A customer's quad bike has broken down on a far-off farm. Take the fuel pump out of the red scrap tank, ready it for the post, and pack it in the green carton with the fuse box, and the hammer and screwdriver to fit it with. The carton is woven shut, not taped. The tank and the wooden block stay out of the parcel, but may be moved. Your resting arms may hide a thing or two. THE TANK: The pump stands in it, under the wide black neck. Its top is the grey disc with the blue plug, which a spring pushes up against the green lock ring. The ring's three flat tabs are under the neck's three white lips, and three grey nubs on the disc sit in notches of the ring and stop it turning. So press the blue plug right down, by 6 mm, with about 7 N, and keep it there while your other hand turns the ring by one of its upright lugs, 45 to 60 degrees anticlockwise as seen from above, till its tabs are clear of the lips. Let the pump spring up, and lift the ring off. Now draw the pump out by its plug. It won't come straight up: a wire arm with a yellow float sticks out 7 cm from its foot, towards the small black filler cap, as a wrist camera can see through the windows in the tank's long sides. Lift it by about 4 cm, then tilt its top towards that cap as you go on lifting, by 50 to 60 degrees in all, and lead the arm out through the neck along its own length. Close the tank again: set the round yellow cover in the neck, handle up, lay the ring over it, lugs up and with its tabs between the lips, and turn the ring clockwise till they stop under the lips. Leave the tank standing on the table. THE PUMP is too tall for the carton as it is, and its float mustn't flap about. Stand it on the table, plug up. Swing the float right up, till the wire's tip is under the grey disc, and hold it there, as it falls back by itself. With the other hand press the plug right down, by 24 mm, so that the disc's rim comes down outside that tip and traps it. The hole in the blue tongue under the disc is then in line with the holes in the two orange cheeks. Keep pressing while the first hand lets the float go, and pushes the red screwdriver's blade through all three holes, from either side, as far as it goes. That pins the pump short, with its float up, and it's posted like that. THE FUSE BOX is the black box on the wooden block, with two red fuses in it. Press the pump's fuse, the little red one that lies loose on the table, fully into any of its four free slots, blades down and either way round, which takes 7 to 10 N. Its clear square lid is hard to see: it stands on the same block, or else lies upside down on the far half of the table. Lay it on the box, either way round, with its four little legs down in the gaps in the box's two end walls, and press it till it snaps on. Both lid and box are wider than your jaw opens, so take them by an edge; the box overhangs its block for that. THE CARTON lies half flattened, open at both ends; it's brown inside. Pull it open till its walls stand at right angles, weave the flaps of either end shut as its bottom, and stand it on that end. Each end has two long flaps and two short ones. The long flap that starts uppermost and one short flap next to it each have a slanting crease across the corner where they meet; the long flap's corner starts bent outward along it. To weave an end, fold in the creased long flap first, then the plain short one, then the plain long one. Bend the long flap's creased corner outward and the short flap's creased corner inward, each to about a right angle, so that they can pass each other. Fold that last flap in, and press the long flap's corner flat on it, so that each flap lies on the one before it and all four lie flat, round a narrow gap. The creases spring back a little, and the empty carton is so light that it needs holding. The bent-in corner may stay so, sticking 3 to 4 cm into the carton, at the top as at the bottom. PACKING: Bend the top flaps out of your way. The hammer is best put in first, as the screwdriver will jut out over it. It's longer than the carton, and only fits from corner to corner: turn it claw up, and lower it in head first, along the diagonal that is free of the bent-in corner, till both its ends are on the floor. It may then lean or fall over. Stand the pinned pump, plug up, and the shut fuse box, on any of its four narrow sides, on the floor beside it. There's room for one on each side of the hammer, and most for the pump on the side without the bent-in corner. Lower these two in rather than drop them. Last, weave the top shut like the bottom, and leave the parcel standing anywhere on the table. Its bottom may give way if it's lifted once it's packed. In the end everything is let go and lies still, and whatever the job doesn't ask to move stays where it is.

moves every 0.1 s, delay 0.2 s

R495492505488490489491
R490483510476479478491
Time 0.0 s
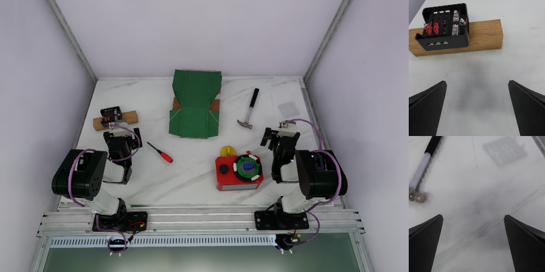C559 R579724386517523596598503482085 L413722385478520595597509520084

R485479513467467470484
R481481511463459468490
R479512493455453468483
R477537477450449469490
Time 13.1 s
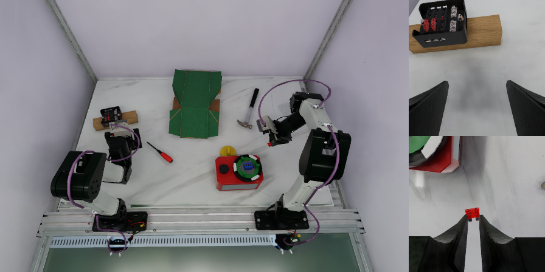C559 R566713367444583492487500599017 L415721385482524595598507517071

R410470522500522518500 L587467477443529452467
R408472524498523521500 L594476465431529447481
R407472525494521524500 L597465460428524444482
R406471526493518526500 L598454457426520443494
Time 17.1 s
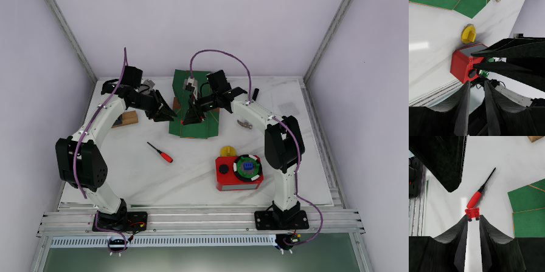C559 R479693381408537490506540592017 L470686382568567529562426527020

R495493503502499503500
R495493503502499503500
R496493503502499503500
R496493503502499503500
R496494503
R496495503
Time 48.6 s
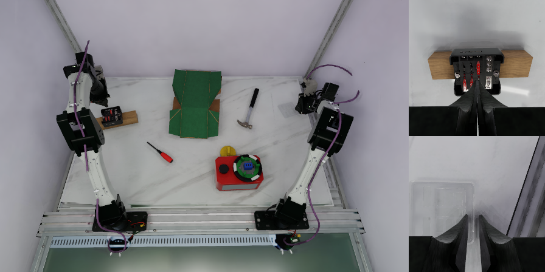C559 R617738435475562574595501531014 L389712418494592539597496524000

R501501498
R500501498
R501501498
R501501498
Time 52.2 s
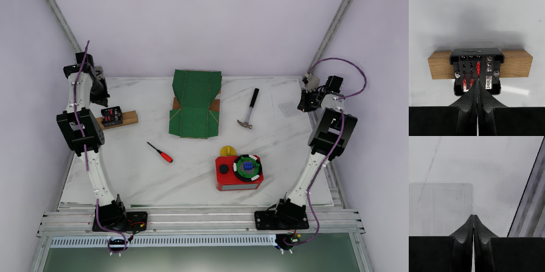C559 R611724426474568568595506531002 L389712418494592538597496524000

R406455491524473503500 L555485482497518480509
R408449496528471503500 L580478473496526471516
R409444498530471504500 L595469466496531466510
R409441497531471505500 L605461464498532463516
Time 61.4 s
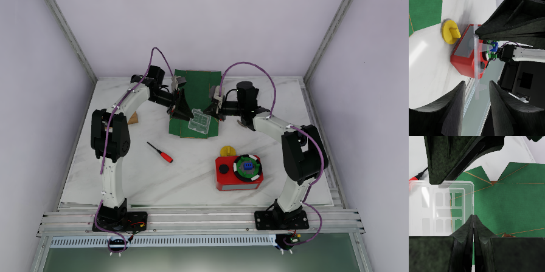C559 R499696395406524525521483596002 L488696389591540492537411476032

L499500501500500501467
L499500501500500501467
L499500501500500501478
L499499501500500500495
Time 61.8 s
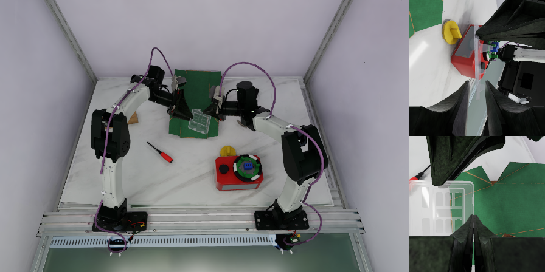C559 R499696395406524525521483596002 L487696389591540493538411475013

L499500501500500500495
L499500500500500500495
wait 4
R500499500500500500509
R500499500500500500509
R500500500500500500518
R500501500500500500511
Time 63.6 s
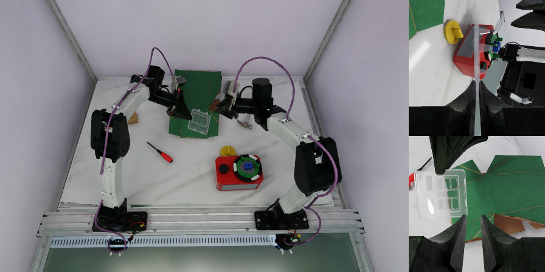C559 R511687393408525532528483594021 L487696389591541493538411474005

R574512468466553489511 L430494521561498524495
R580521469464558489507 L431504525559498528495
R583526468465561490507 L431511528557498533495
R584524466467563490500 L428510533556496536495
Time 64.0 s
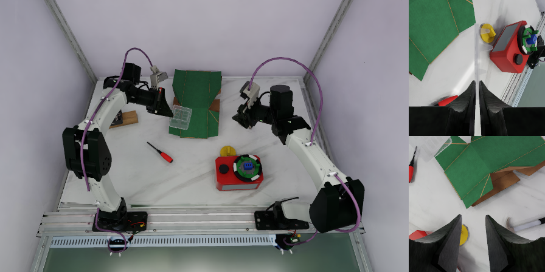C559 R531680380430541559564498577035 L467689387582554521553445435005

R582517467473562490500 L425508535555495539495
R581507469479560489500 L423505536555493541495
R560500481487544491500 L421503538553491545495
R539498491493529493500 L419501538551488547495
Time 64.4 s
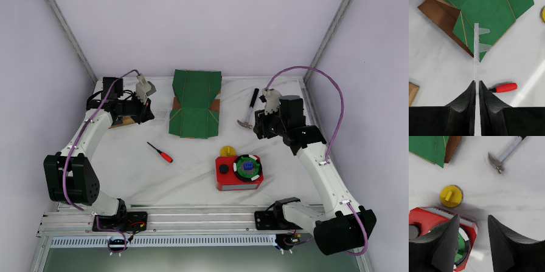C559 R553685369473565571595506531040 L447693389562559551564500423005

R520498499496516496500 L417498539548485550495
R511497504499509497500 L414495538546482551495
R506494507500505498500 L413493536542479552495
R504493508501504499500 L413490534540476552495
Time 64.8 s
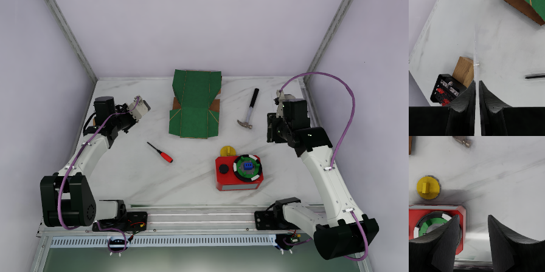C559 R563686363496572569600501504040 L426701393533553578556555438005

R503493508501503499500 L424490530534477545495
R503492509501503499500 L434492524530478538495
R503492509502503499500 L450490517526482526495
R503492509502503499500 L464489512523486516495
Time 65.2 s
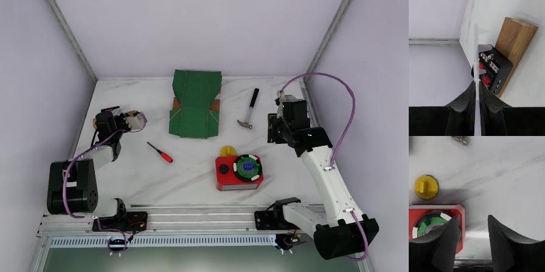C559 R564687363497573569600501503040 L406709399500539592531588463005

R503492509502503499500 L477490508520490507495
R503492509502503499500 L484495505517493501495
R503492509502502499500 L488495503513495499495
R502493509 L490495501510496499495
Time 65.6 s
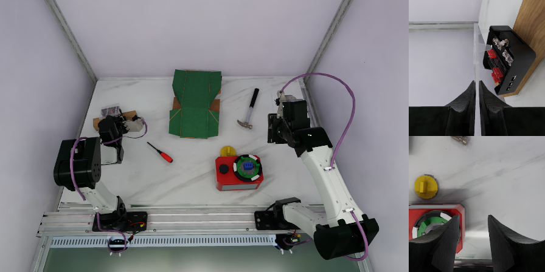C559 R564687363498573569600501502040 L397713402486526596518596477005

R501496507 L492491501509496499495
R501499506 L494493501508497498495
R501499506 L494498500505497498495
R501499506 L494500499504497498495
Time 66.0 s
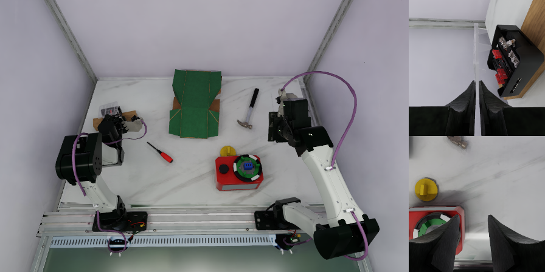C559 R564685364499571570600500502040 L396712403484520597517597483005

R501499506 L494502499503497498495
R501499505 L494502499503497498495
R501498504 L494502499503497498495
R501498503 L494502499503497498495
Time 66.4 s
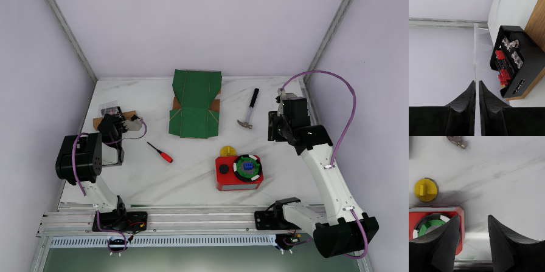C559 R564685364499572569600500501040 L396711403484518597517597484005

R500498502 L494502499503497498495
R500499502 L495502499503497498495
R500499502 L496500499503497498495
R500499502 L498497500503498498495
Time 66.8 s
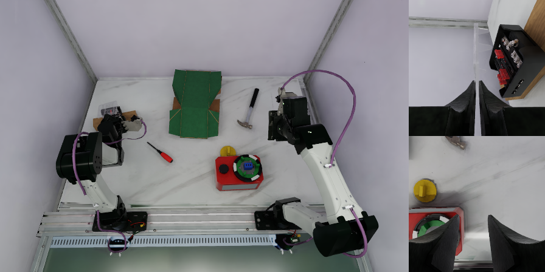C559 R565685365500572569600500501040 L395712403484518597518597485005

R500499502 L498496500503498499495
R500499502 L499497500
R499499502 L499497500
hold
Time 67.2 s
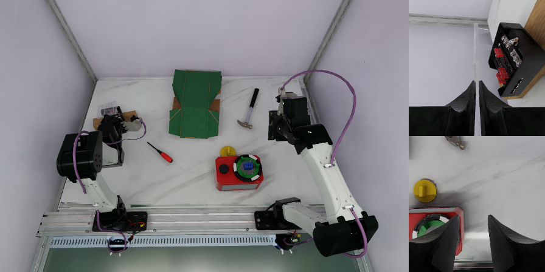C559 R565685365500572569600500501040 L395712403483517597518597486005

hold
hold
hold
hold
hold
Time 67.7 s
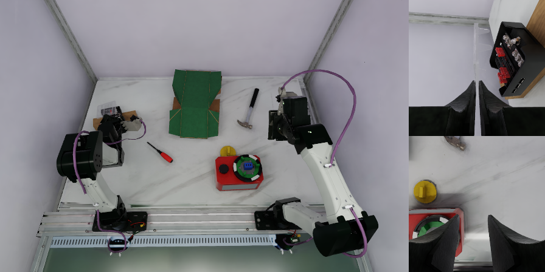C559 R565685365500572570600500501040 L394712403482517597518597487005

hold
hold
hold
hold
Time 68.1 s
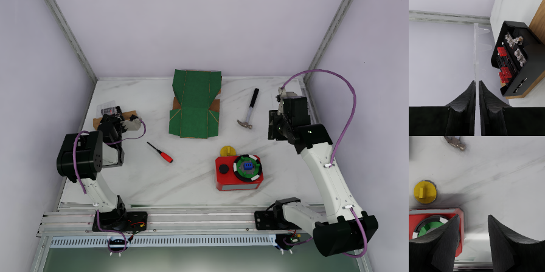C559 R565685365500571570600500501040 L394711403481516597519597488005

L500504500
L501506500
L501508500
L501508500
L500506500501499500495
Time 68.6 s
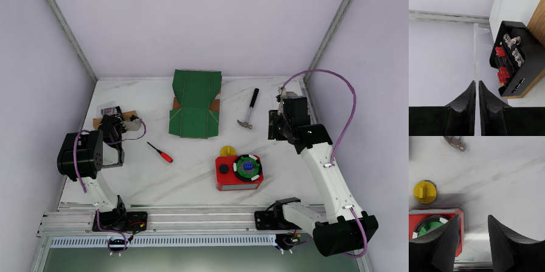C559 R565685365500571570600500501040 L394713403481516597519597488005

L501505500
L501502500
hold
L502497501
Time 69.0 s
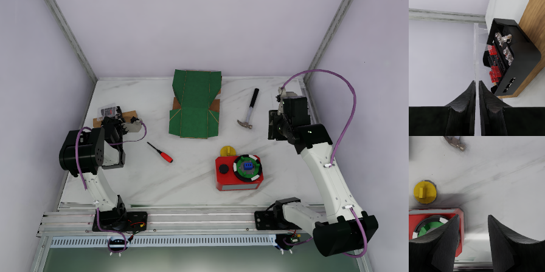C559 R565685365500571570600500501040 L394716402480517596520597487005

L502498501
L501499500
hold
hold
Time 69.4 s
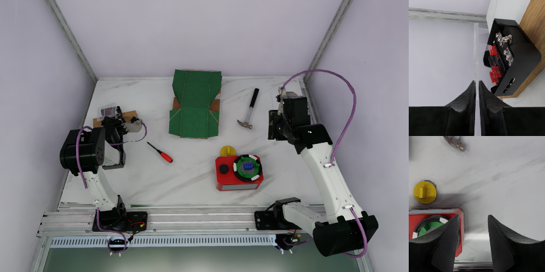C559 R565685365500571570600500501040 L394715403480516597520597488005

hold
L503503500
L505505501
L508507501499500502495
L509507502499500503495
L506503501500500503495
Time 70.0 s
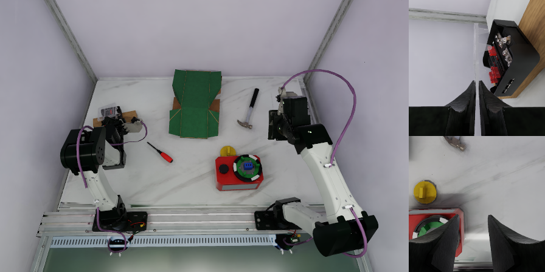C559 R565685365500571570600500501040 L394716403480516597519597488005

L503502501500499507495
L501504501498499510495
L502506501497500514495
L502507501496500516495
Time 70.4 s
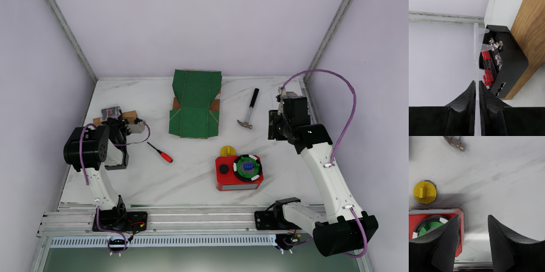C559 R565685365500571570600500501040 L396718403479515597518598489005

L501506501496500513495
L500504501497500509495
L500503501497500506495
L500504501497500504495
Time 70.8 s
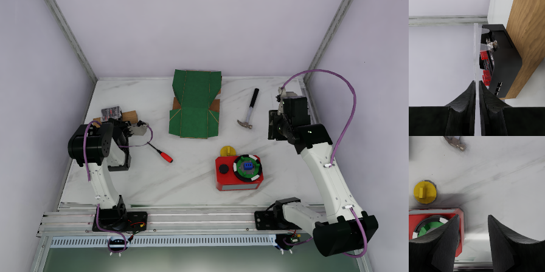C559 R565685365500571570600500501040 L397719403478513597507599488005

L499504501497500504495
L500504501497500503495
L500503501497500503495
L500504501497501503495
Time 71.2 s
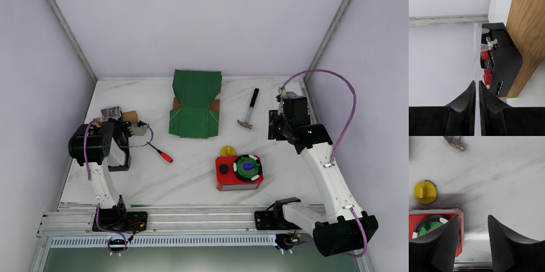C559 R565685365500571570600500501040 L397719403477513596505599487005

L501504501497501503495
L501504501497501503495
L501504501497501502495
L501504501497501502495
L501504501497501502495
L501504501497501502495
L501504501497501502495
L501504501497501502495
L501504501
L500503501
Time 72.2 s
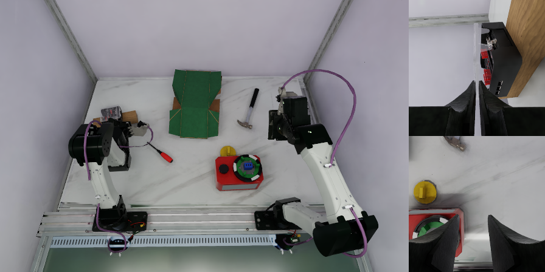C559 R565685365500571570600500501040 L397719403477514596504599487005

L500503501
L500503501
L500503501
L500503501
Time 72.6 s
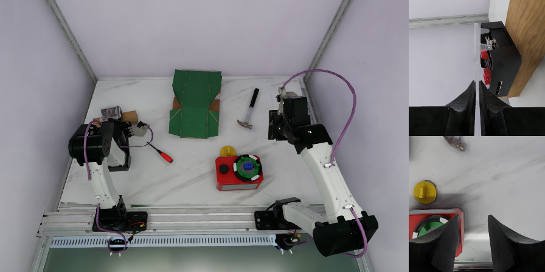C559 R565685365500571570600500501040 L397719403477514596502599486005

L500503501
L500503501
L500503501
L500503501499500499509
L500503501
L500503501
L500502501
L500502501
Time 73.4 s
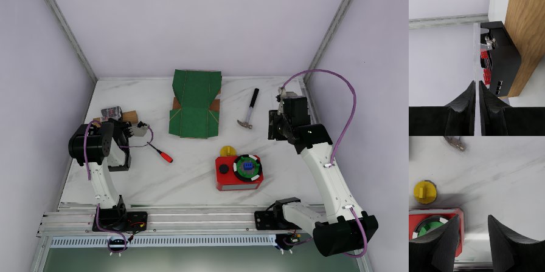C559 R565685365500571570600500501040 L397719403477514596502599486005

L500502501499500499514
L500502501
hold
L500499502501500499491
L500500501501500499491
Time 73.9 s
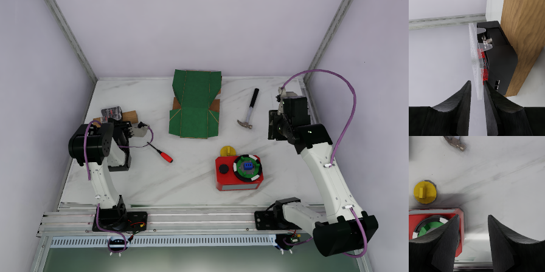C559 R565685365500571570600500501040 L397720403477516596502599484017

L500499502501500499493
L500497502
L500496502
L500496502
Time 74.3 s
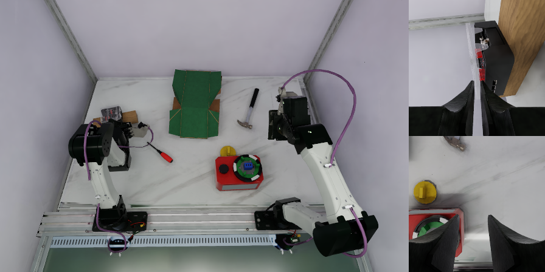C559 R565685365500571570600500501040 L397721403477517596502599483009

L500495502
L500495502
L500495502
L500495502
L500495502
L500495502
L500496502
L500496502
L500495502
L500495502
L500495502
L500495502
L500496502
L500496502
L500496502
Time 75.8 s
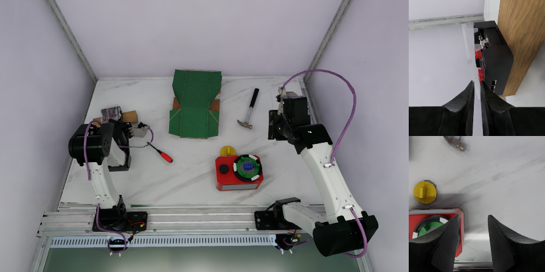C559 R565685365500571570600500501040 L397721402477517596502599483009

L500496502
L500496502
L500496502
L500497501
L500498501
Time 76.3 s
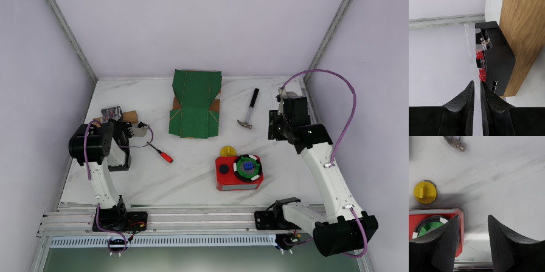C559 R565685365500571570600500501040 L397721403477516596503599484009

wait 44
L501500498500497501500
L501499496500495501500
L502499494500492502500
L500499492500490502500
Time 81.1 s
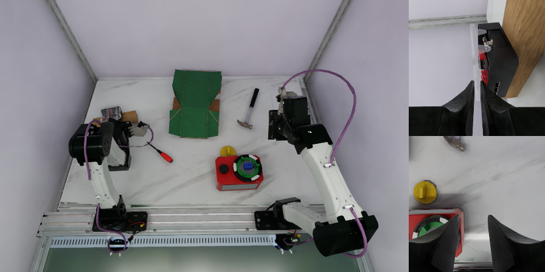C559 R565685365500571570600500501040 L397720403477515596503599485009

L498498490500488503500
L496498489500487503500
L496498488500487503500
L496498488500487503500
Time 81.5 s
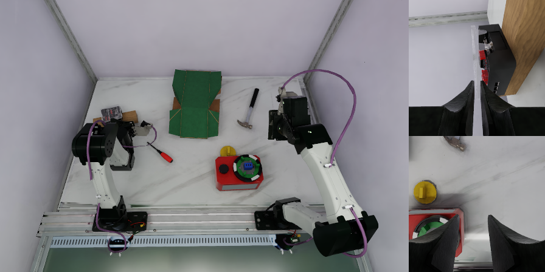C559 R565685365500571570600500501040 L399720402472515595502599485009

L495499490500489502500
L494500492499492502500
L493500494499494501500
L495500495499495501500
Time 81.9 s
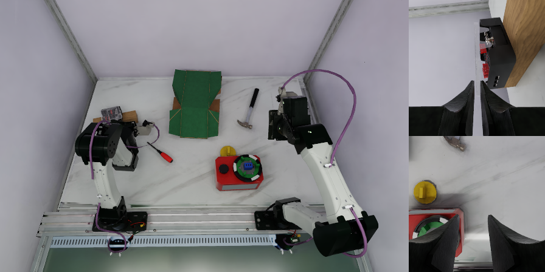C559 R565685365500571570600500501040 L400719400464514592501599486009

L496500496499496501500
L496500497499497501500
L497500497
L497500497
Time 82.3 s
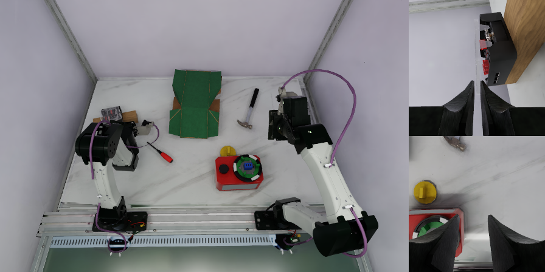C559 R565685365500571570600500501040 L399719400462514591501599486009

L498500497
L498500497
L497500497
L497500497
L498500497
L498500497
L497500497
L497500497
L498500497
L497500497
L497500497
L497500497
L498500497
L498500497
L498500498
L498500498
L498500498
L497501500499500500500
L497501501499501500500
L497501503499503500500
L498502504499505499500
L497502505499506499500
L498502506499506499500
L500502504499505499500
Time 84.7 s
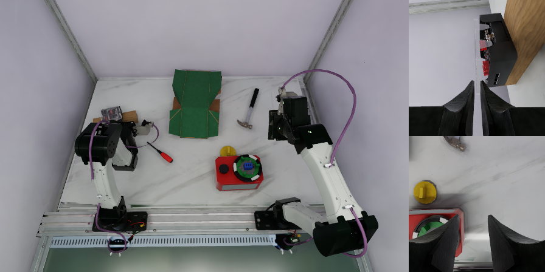C559 R565685365500571570600500501040 L399719400463514592502599486009

L501501503499504500500
L501501502
hold
hold
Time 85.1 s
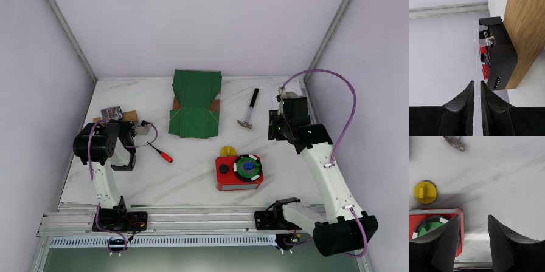C559 R565685365500571570600500501040 L399719401467514593502599486009

L498501500
L498501500
L498501500
hold
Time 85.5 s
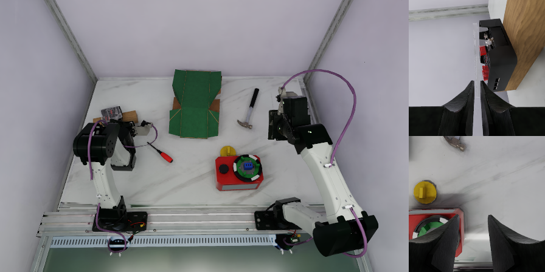C559 R565685365500571570600500501040 L399719401468514594502599486009

hold
hold
hold
hold
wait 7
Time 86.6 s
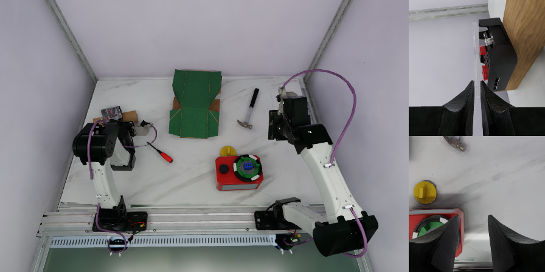C559 R565685365500571570600500501040 L398720401468515594501599485009

L498500499
L495499499500499500500
L493499498500498500500
L492499498
L493499498501498500500
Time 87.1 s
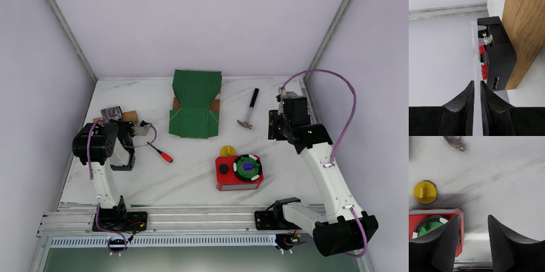C559 R565685365500571570600500501040 L397720401468515593501599485009

L492498498501498500500
L493498498501498500500
L493498498501498500500
L493498498501498500500
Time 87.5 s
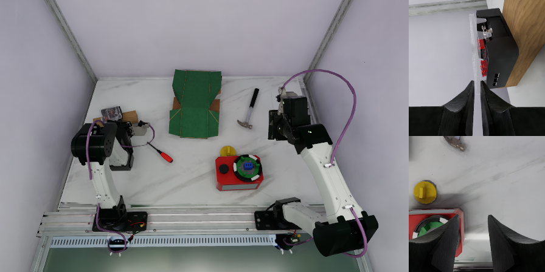C559 R565685365500571570600500501040 L395720401466515593502599484009

L493498498501498500500
L495498498
L497498499
L499498499
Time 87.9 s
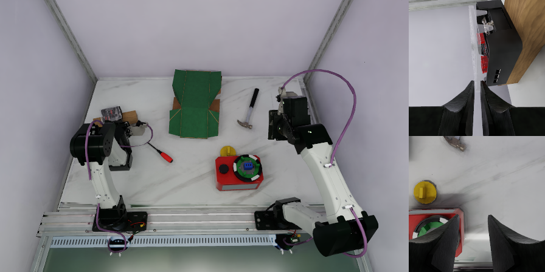C559 R565685365500571570600500501040 L393720400464515592502599484009

hold
hold
hold
hold
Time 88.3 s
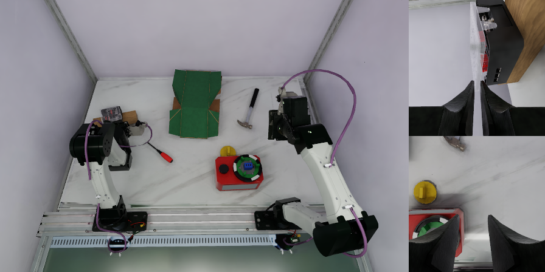C559 R565685365500571570600500501040 L392720400463515592502599484009

L500498500
hold
hold
hold
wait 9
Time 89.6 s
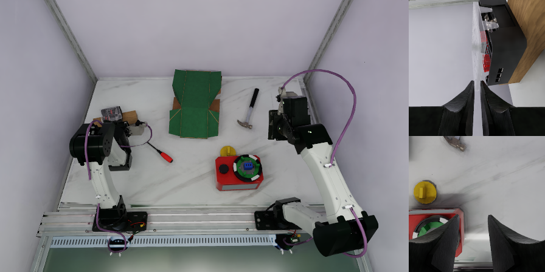C559 R565685365500571570600500501040 L392719400463514592502599485009

L500501499500500500491
L500501499500500500491
L500501499500500499495
L500502499499500499495
L500502499499500500495
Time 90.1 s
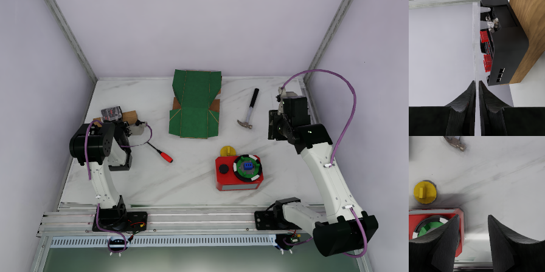C559 R565685365500571570600500500040 L392719400463514592502599486005

L501502499
L501502499
L501502499
L501502499
L501502499
L501502499
L501502499
L500502499
L500502499
hold
hold
hold
hold
L500502499
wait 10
L500499500
L500496500
L500494500
L500491500
L500489501
L500487501
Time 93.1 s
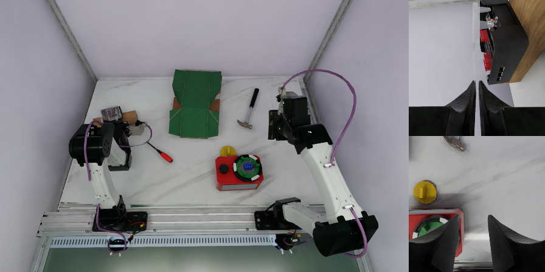C559 R565685365500571570600500500040 L392719400463515592502599485005

L501488502
L500488502
L500490502503500500495
L500489502504500500495
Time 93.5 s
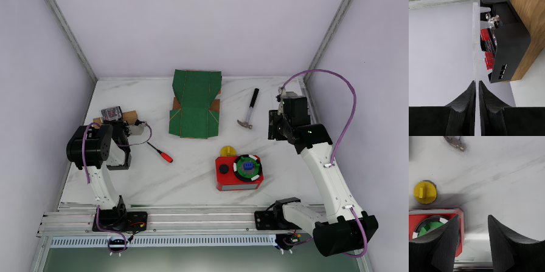C559 R565685365500571570600500500040 L392718399463517591502598482005

L500489502504500500495
L500489502504500500495
L500489502504500500495
L501489502504500500495
L500489502504500500495
L500489502504500500495
L500490502504500500495
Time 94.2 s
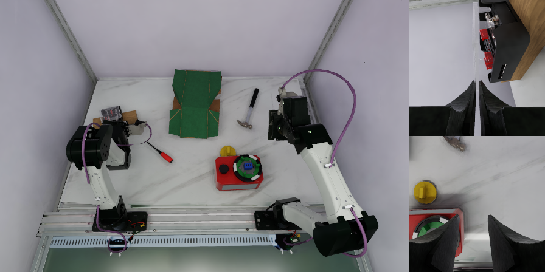C559 R565685365500571570600500500040 L392718399463518591502598482005

L500490502504500500495
L500490502504500500495
L500490502504500500495
L500490502504500500495
L500491502504500500495
L500492502503500500495
L501493502
